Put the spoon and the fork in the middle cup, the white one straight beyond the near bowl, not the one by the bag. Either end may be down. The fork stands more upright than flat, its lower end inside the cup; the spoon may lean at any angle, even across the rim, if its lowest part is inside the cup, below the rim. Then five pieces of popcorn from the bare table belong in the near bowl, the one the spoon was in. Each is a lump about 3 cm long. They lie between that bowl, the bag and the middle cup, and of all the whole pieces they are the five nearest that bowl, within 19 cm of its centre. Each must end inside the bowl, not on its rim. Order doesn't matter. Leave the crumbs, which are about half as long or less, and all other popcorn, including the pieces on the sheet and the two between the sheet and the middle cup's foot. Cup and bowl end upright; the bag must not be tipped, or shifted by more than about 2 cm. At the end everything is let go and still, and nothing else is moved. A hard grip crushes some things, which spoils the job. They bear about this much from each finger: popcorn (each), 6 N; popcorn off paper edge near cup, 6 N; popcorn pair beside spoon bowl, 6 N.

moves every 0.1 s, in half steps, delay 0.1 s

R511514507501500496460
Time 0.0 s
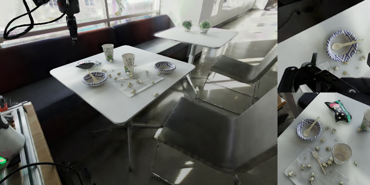C536 R429549412486599510463485592088e367447316

R520528517500500494460
R541558534500502485460
R557584546498502480465
R576612559498504473475
R589628568498506471484
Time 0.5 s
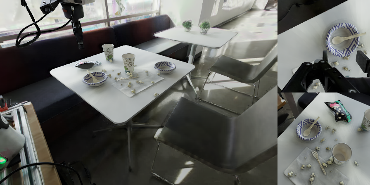C536 R434556417494599512463487592051e372447321

R594634572498506471494
R595632574498506473500
R588618572499506477500
R582604572502506479500
R575592570503506480500
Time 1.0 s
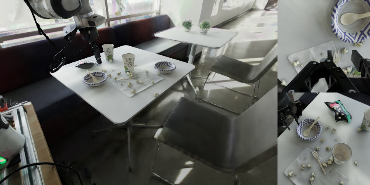C536 R449579427513599510463495593040e389448339

R572586568503506482500
R576586565503506482500
R578590567503506480500
R578596567503504480500
R576600565503504482500
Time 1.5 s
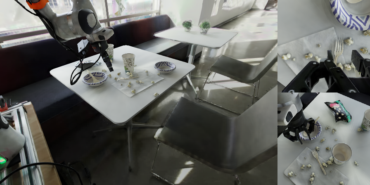C536 R461594436525596511464499593040e406456353

R565586556502502487500
R555568546503502491500
R539540534502502493500
R528518523503502495500
R519502515
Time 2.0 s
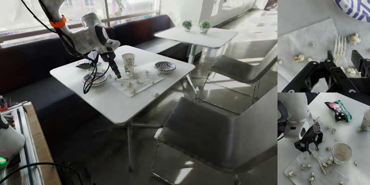C536 R469608443530595511465501594040e414466366

R514496512
R511494509
R511496507
R507498504
R505500503
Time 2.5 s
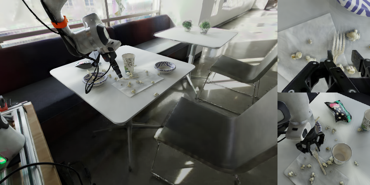C536 R471608444532594511466500594040e414467367

hold
hold
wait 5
R502504499500502500500
R505510496500504500500
R507512496
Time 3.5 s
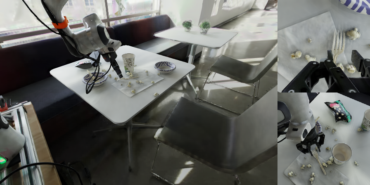C536 R471609445532594511466500594040e414467367

R506510498
R504508501
R502506501
R501504502
R501504502
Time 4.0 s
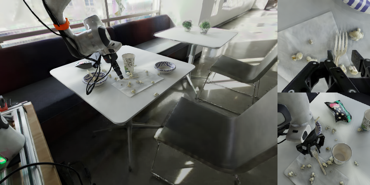C536 R472610444532594511468500595040e415468368

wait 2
R502502501
R504508501
R504514501
R505518503
R505520503
R507520504
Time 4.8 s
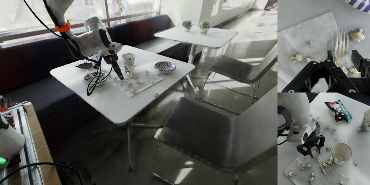C536 R473612444532594511468500595040e416469369

R507516504
R505514503
R505510503
R502506501
hold
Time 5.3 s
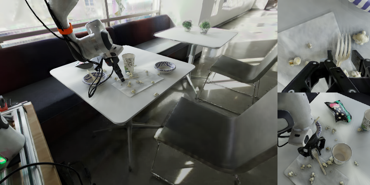C536 R474615445532594511468500595040e417471371

hold
hold
hold
R500500500500502500460
R500500500500502500460
R500500500500502500463
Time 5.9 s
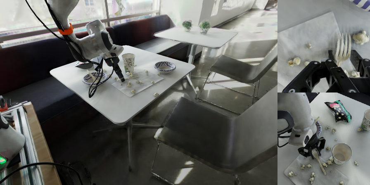C536 R474615445532594511468500595032e417472371

R500500500500500500473
R500500500500500500477
R500500500500500500477
R500500500500500500477
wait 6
R500480500499498502490
R500462500499496502490
R498424499497492505490
R496392495496488507490
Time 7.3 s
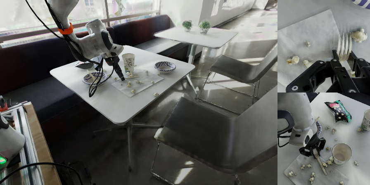C536 R474614446532594512468499595023e416471370

R497368488492482509490
R494360481490476509490
R488376474486466508490
R483394472484458509490
R482416474479450508490
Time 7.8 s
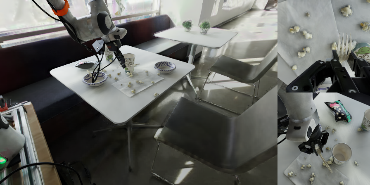C536 R477593449528595513457500590023e415463360

R483430478479446508490
R487438483477440507490
R493440490475436507490
R496440495475432507490
R498440499476430509490
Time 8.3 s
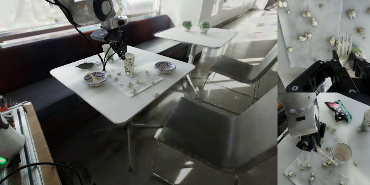C536 R476582448522597510429509570023e412459354

R498440501474426510490
R499438502474424510490
R497438505474422510490
R497438509474418510490
R497438511472416512490
